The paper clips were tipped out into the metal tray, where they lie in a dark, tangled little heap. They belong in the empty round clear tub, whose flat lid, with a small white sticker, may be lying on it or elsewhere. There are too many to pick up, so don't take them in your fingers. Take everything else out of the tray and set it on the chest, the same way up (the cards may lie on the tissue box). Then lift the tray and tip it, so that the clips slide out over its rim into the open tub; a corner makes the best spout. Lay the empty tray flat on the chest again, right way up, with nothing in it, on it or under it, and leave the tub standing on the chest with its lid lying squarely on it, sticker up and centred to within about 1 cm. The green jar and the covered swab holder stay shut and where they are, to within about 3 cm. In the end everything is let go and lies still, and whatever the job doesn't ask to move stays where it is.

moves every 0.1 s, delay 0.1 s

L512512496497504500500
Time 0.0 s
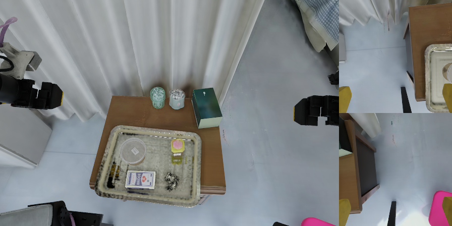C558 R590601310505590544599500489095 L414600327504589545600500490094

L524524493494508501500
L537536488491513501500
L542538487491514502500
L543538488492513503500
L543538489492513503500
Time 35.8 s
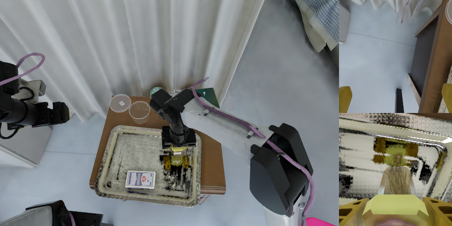C558 R504654315500600499600500507053 L405626327492591541598500518093

R549469484500504500500
R554477483500505500500
R548487485500504500500
R543494487501503500500
R542496488501503501500
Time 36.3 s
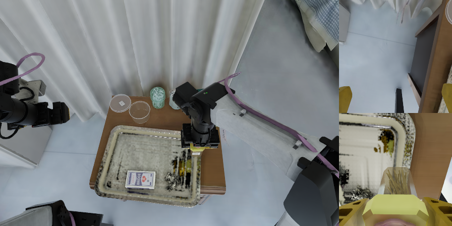C558 R523648309502600496600498500053 L405626327492591541598500518093

R541495489502502502500
R532503494504502503500
R523511497504500503500
R515517498504500502500
R507511502504499502500
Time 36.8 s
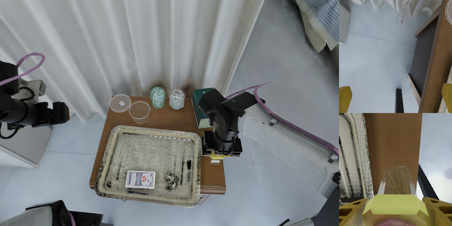C558 R537652303502600494600497495053 L405626327492591541598500518093

R502508505505499503500
R498506507506499504500
R499509505505499503500
R500508503504500502500
R499505504504500502500
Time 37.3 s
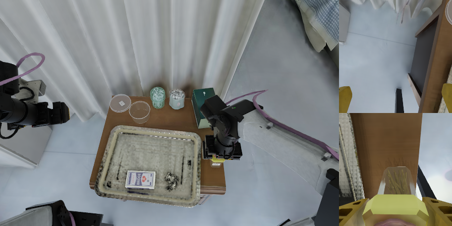C558 R537657304502600496600498496053 L405626327492591541598500518093

R499505503504500502500
R500506503503500502500
R500508502
R500507502
R500505502
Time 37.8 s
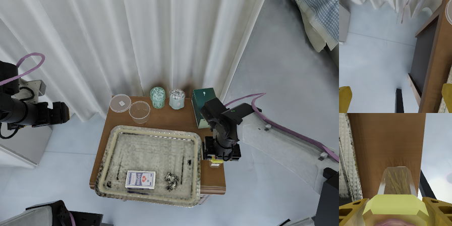C558 R537659304501600497600499496053 L405626327492591541598500518093

R500503502
R500502501
R501502501
hold
hold
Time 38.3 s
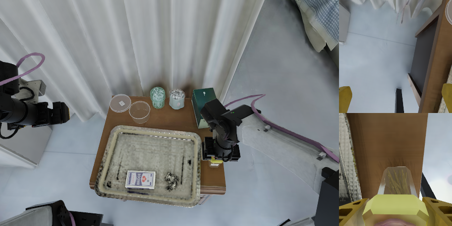C558 R537660304500600498600500496053 L405626327492591541598500518093

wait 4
R500498500
hold
hold
R500500500
R499503500
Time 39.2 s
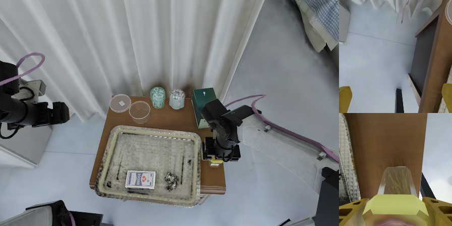C558 R537660305500600499600500496053 L405626327492591541598500518093

R500503500500500500526
R499503501500500500526
R499502501500500500516
hold
hold
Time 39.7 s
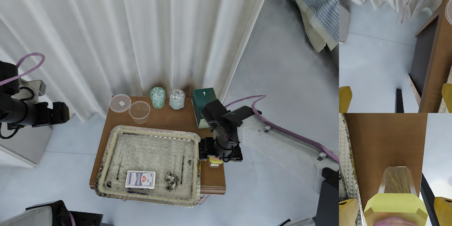C558 R537661305500600499600500496078 L405626327492591541598500518093

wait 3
R500483500500500500495
R500465499500500500495
R493454498500495500492
R485449496501490501492
R479467489501483501492
R474486483499478500492
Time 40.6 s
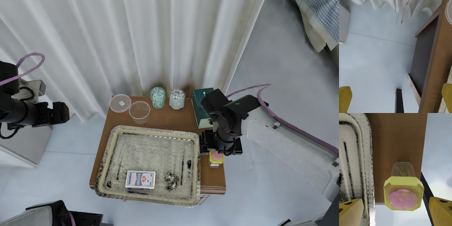C558 R533648306498600502600502503065 L405626327492591541598500518093

R472498482499475500492
R470501487500474501492
R468503491501474502492
R466504494502474503492
R463504495502474503492
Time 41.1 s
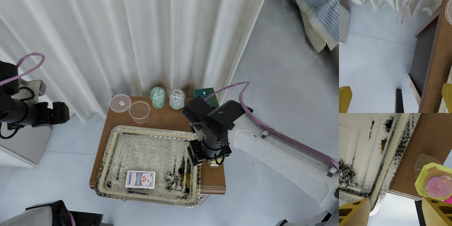C558 R523649299498600501594502535050 L405626327492591541598500518093

R461504496503474504492
R460504496503474504500
R460504495503473504500
R460504495503473504509
R460504495503473505509
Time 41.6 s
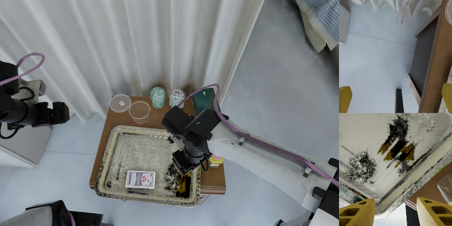C558 R510651296495600502577502563046 L405626327492591541598500518093

R460504495503473505509
R460504495503473505500
R459504494503473505506
R459504494503473505500
R459505493502473504505
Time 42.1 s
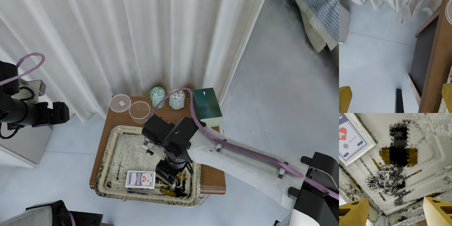C558 R498654293491600503552502585058 L405626327492591541598500518093

R459505493502473504500
R459505492502473504505
R460505491502473505500
R461505490502473505505
R461505490502473504500
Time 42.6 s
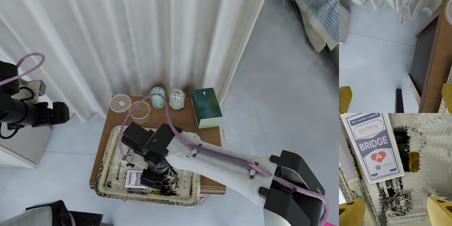C558 R485656291487599502522501597065 L405626327492591541598500518093

R470503493502480503500
R480502496501487503500
R490501498500494502500
R493500499499497502500
R493501499
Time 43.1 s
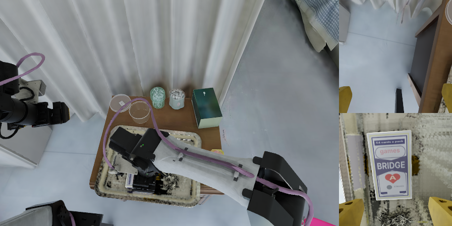C558 R479657290485599502506499600067 L405626327492591541598500518093

R493501499
R494501499
R495501500
R497500500
hold
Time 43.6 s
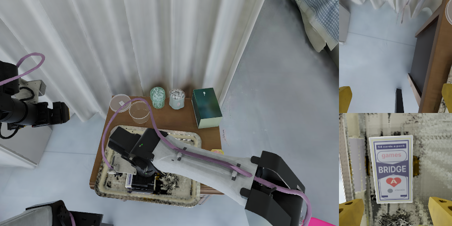C558 R478657290484599501505500600067 L405626327492591541598500518093

hold
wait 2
R500507499
R500513499
R500517498
R502516497
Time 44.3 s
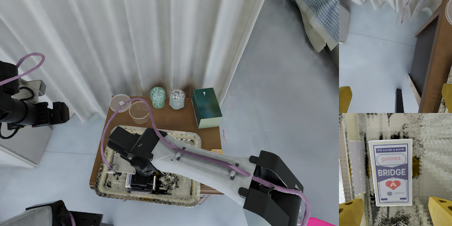C558 R476658290482598501505499600067 L405626327492591541598500518093

R503516496499499498500
R504515496
R504516495
R505517495
R504516495
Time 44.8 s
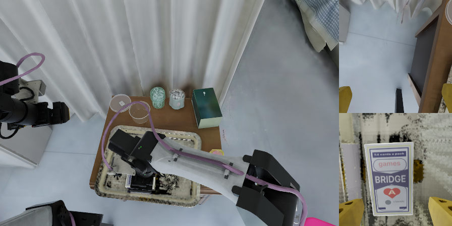C558 R476662290483598501505500600067 L405626327492591541598500518093

R504515495
R504512495
R505509495
R506508496
R506507496
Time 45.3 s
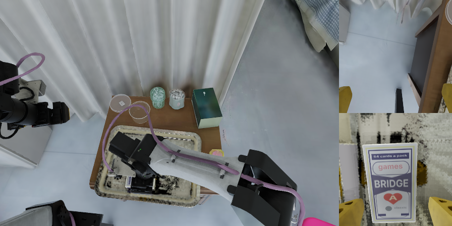C558 R476664290482598501504500600067 L405626327492591541598500518093

R506507496
R506507496
R505506496
R503503497
R501501498
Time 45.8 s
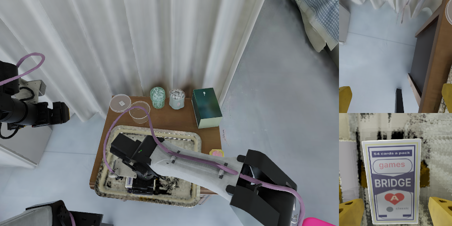C558 R477666289484599500504500600067 L405626327492591541598500518093

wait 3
R501504500
R501507500
R501510501
R499509501
R498508502
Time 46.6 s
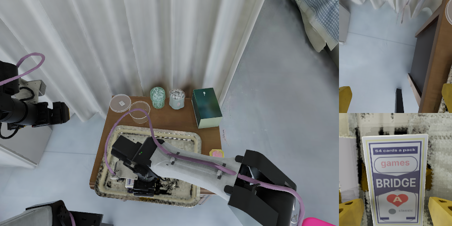C558 R477668288484599500504501600067 L405626327492591541598500518093

R498508502
R498508502
R499506501
R499504501
R499502501
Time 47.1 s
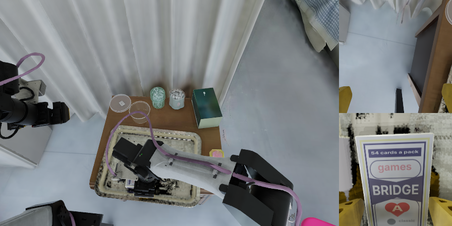C558 R477671288484599500504501600067 L405626327492591541598500518093

R499501501
R499501501501500500495
R500500501501500500495
R500500501500500500490
R500501501500500500490
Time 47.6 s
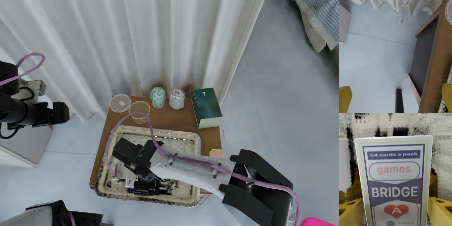C558 R477671289483599500504500600059 L405626327492591541598500518093

R500500501500500500490
R500500501500500500490
R500500501500500500495
R500500501500500500495
R500500500500500500495
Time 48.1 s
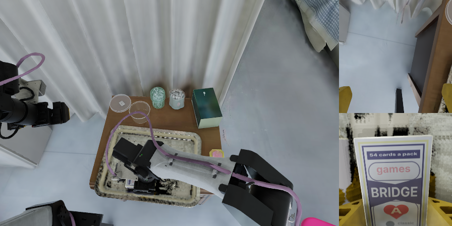C558 R477671289483599500504500600055 L405626327492591541598500518093

R500500500500500500505
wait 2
R500481500
R500462500
R500439500
R498421501
R508419509502505502500
R520424515501510502500
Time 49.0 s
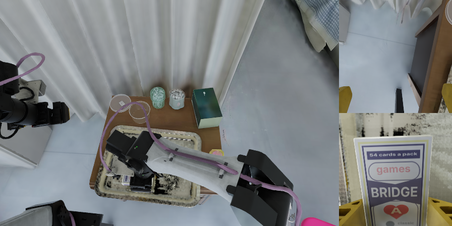C558 R475656290484599500504501600055 L405626327492591541598500518093

R532446523501515500500
R538465531500520500500
R533478527501518500500
R530482528502519501500
R529483528502520502500
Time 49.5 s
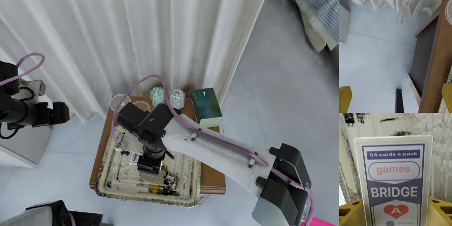C558 R486647300486599501524502597055 L405626327492591541598500518093

R525482525503518502500
R527481529504519503500
R528480531504520503500
R525481527504518503500
R526481531505519503500
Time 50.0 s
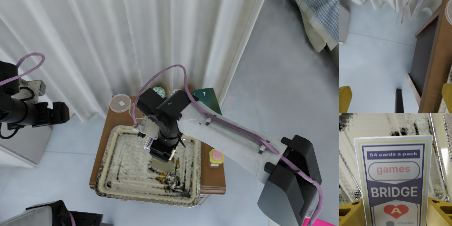C558 R496647311488599503546502589055 L405626327492591541598500518093

R527481532505520503500
R523481528505518503500
R525481532505519503500
R525481534505520502500
R521480531505518502500
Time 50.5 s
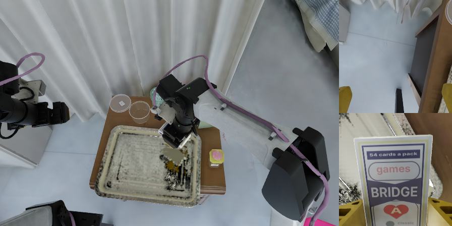C558 R507647321489599506565502576055 L405626327492591541598500518093

R523482535505519502500
R525487535504520501500
R523492530502518500500
R525492532502520500500
R526490533503520500500
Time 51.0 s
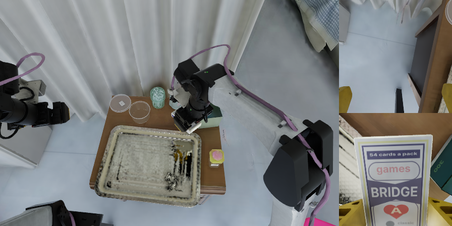C558 R516645333490599510580502560055 L405626327492591541598500518093

R523489530503518500500
R526489532503520500500
R527490533502521500500
R524490530502519500500
R527491530502519499500
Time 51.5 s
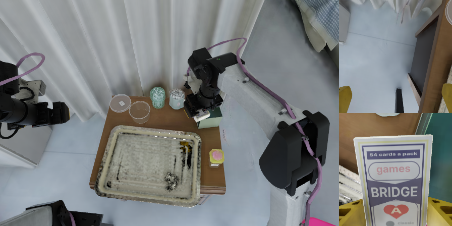C558 R526645346492599513592502539055 L405626327492591541598500518093

R526491528502519499500
R524490526502518499500
R519491519502514499500
R513498511502509498500
R508503505502506498500
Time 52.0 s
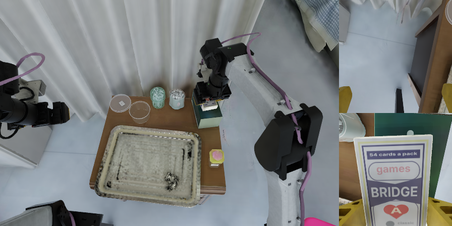C558 R534646354495599514598502522055 L405626327492591541598500518093

R506506505502504499500
R505508504502504499500
R504505506503503499500
R503503507504503499500
R503502507504503499500
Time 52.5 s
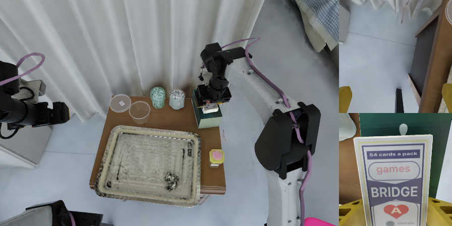C558 R534650354496599512598502520055 L405626327492591541598500518093

R503503506504502499500
R503503505504502499500
R503500505504502499500
R503499504503502499500
R504498503502502499500
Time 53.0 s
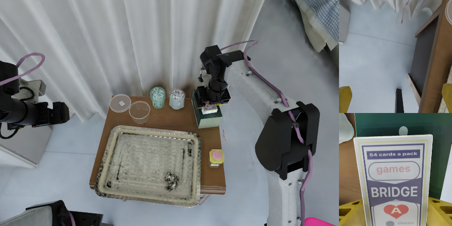C558 R534652354496599514598502520055 L405626327492591541598500518093

R504498503502502499500
R504498502
R504498502
R504498502
R504498501
R504498501
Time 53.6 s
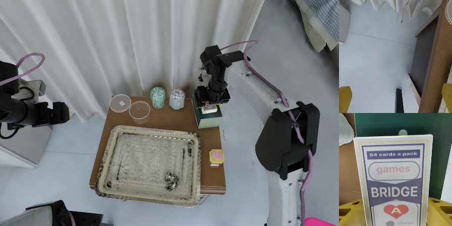C558 R534652355496599515598502519055 L405626327492591541598500518093

R503498500
R503497500
R503498500
R503498500
R502498500
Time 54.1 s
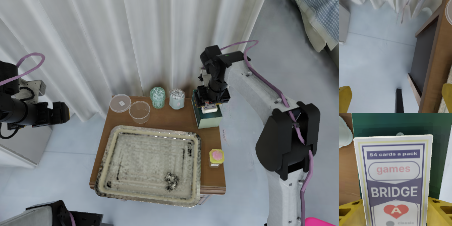C558 R535652356497599516598500518055 L405626327492591541598500518093

R501497499
R500498499
R500498499
R499498499
R499498499
R499498499
R499498499
R499498499
R499500499 L505506498496504495495
R499502499 L510513495492508490495
R499502499500500500526 L515519492488512485494
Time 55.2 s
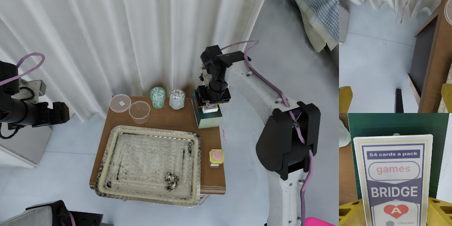C558 R535652356497599516598500518055 L406627327496592540599498516089

R499502499500500500526 L518522490486514482494
R499501500500500501516 L521521489487515480494
R497499501 L523519488488516479494
R497481501501499501495 L524518488489515477494
R497462501501499501495 L525519487489515476494
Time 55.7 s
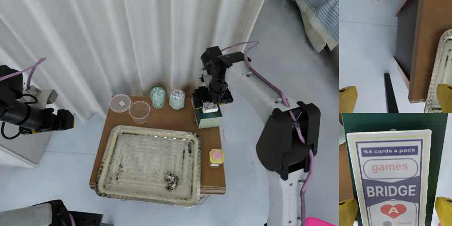C558 R536653355498599515599499517078 L411637323520595522598478503079

R500444498508500503490 L526520487490514475494
R504440493513500505490 L527521485490513474494
R511448482516501506490 L527522483491512473494
R513447484521501508490 L528522482491511472494
R516447486526502508490 L528521482491510470494
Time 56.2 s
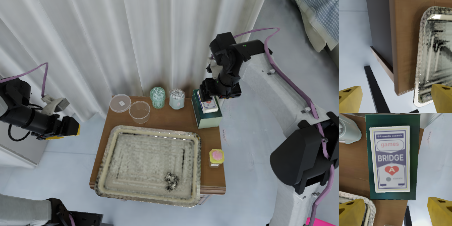C558 R539632348495596527599501516061 L418646320547588506588453494069

R517447488528503509490 L528520483492509470494
R521455484526503507494 L528519483493507469494
R525461481523504505500 L528517483494506469494
R529471477519504503518 L528515484494504468494
R530478474516504502518 L527514485495503468494
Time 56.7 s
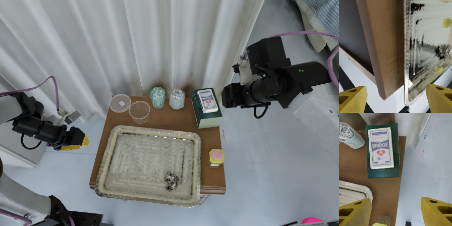C558 R550616334491585552599504510058 L426657315572569493569428492059

R533488470511504500527 L521505488496501475494
R535495466506504499517 L515497492498499483494
R534511466498503497518 L510490495499498489494
R533525464490502496509 L508489495497498491494
R525538469484500496506 L507491494496498492494
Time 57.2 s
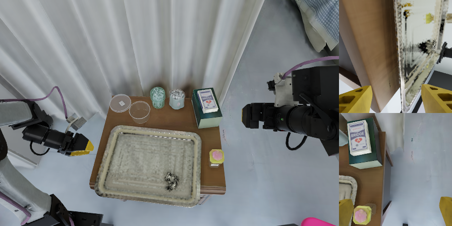C558 R566616317499583556600502500093 L429660314581557491557418490048

R519544473480499497500 L506491493495498493494
R507530485486497499500 L505493493494498494494
R500516495492496500500 L504495494495499496494
R495506502497495501500 L503498495496499497494
R495504504499496501500 L502499497497500499494
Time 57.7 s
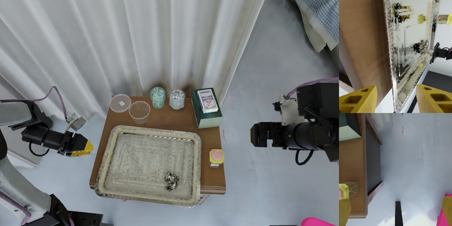C558 R572626309503591541600498497094 L431658312585552490552415494038

R495503505499496502500 L500500499499500500494
R495503505499497502500 L499501500500500500494
R496503505 L499501501500500501494
R497500504
R498498504
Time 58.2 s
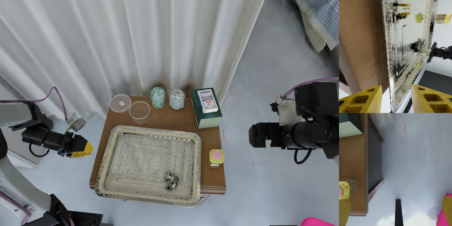C558 R571627309500592539600500500094 L431658312585551490551414495028

R499497504
R500497503
R500498503
R500498502
R500498501
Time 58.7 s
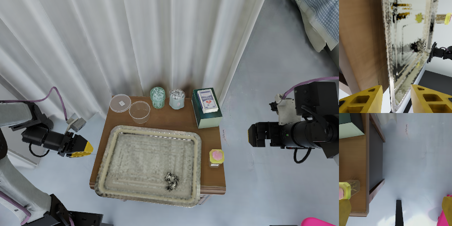C558 R571627310500592540600500501094 L431658312585551490551414496028

hold
hold
hold
hold
hold
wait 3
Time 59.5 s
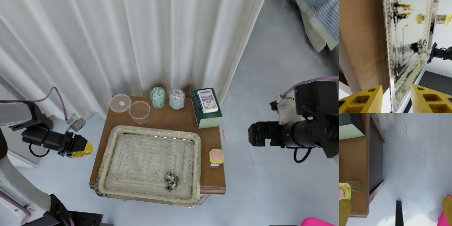C558 R571627310500591541600500501094 L431658312585552490552415496028

hold
L506507500501501499500
L513515499500501497500
L519522498500500496500
L524526495498500494500
L525521497499499494500
L525515500500498495500
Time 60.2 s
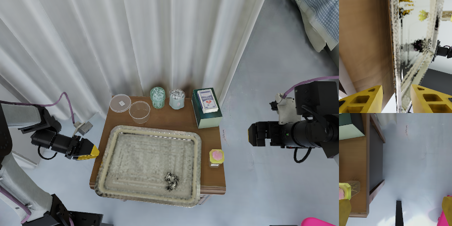C558 R571627310500591541600500501094 L436665310585551486550414494028

L524508501500497496500
L522505501500496496500
L519503501500496498500
L514506500
L509508500
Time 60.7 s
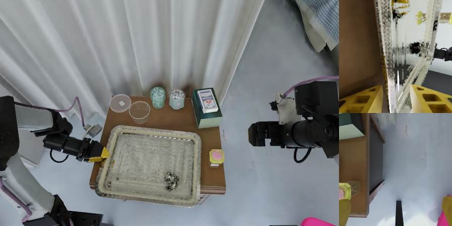C558 R571627310500591541600500501094 L444666310587548488548412495027

L506509500
L504511499
L504513498502501507500
L503514497503501513500
L503516497503502521500
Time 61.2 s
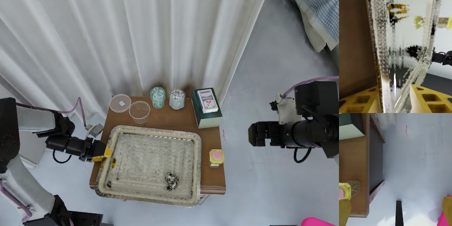C558 R571627310500591541600500501094 L446666311586550490550413496027

L501516497502501525500
L499516498501499521492
L497514499500498516492
L496512500499497510486
L497508500500498506490
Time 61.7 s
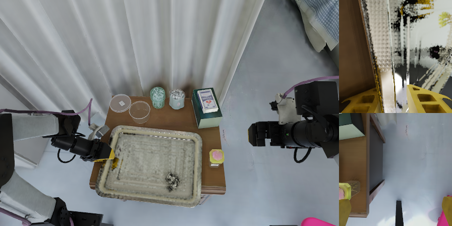C558 R571627310500591541600500501094 L446670310572568490568427492016

L498506499500499503484
L499503498501499501488
L499503498501500501490
L500503498501500501490
L500503498501500500490
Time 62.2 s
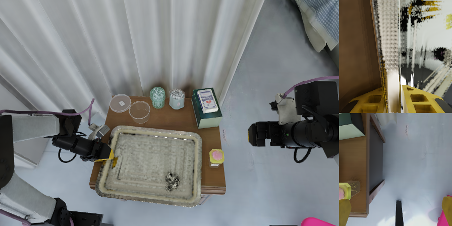C558 R571627310500591540600500501094 L446670310571570491570429493010

L500503498
L500503498
L501503497
L501503497
L501503497
L501503497
L501503497
L501503497
L501503497
L501503497
L501503497
L501503497
L503486497500501497491
L506469497500501494491
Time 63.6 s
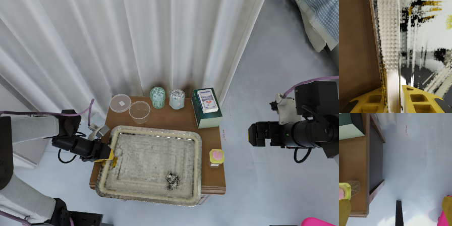C558 R571627310500591540600500501094 L446670310570571492570429494010

L507450499503500492491
L511432501504499489491
L511417503508498491491
L510410501510498494491
L511430497506498493491
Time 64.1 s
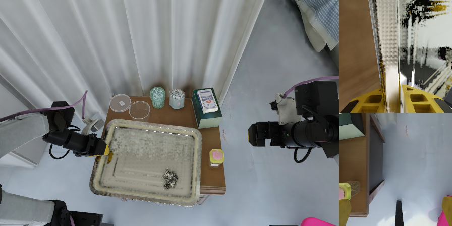C558 R571627310500591540600500501094 L444654312566575500574435484009

L503434495505495495491
L494436495504492497491
L487434498507490498491
L484433502510489497491
L486444502508490495491
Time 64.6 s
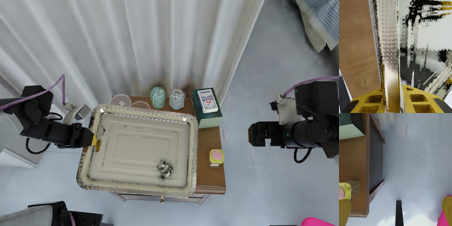C558 R571627310500591540600500501094 L438634313559580515581444483009

L489453500506492495491
L490457501507494494491
L490456502509494495491
L490455504511494495491
L491454505512494495491
